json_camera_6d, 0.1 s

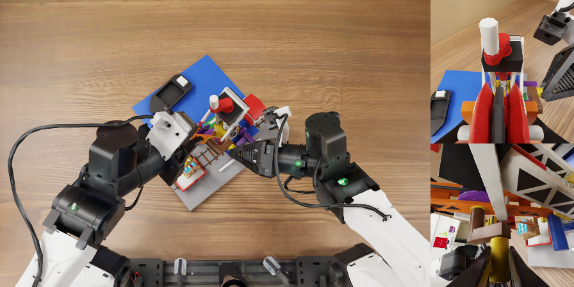R 45 18 729, -90 -11 42, 43 -9 90, 15. L -46 -16 670, 64 -43 64, 69 69 -23, 27. Camera 890, -1 -31 -95
{"right": {"position": [0.045, 0.018, 0.729], "rotation": [0.064, -0.990, -0.126, 0.431, -0.086, 0.898], "gripper": 0.015}, "left": {"position": [-0.046, -0.016, 0.670], "rotation": [0.342, -0.581, -0.738, 0.687, 0.691, -0.226], "gripper": 0.027}}

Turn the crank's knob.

{"right": {"position": [0.044, 0.011, 0.713], "rotation": [0.076, -0.987, -0.144, 0.418, -0.099, 0.903], "gripper": 0.012}, "left": {"position": [-0.044, -0.013, 0.672], "rotation": [0.347, -0.581, -0.736, 0.675, 0.700, -0.234], "gripper": 0.022}}
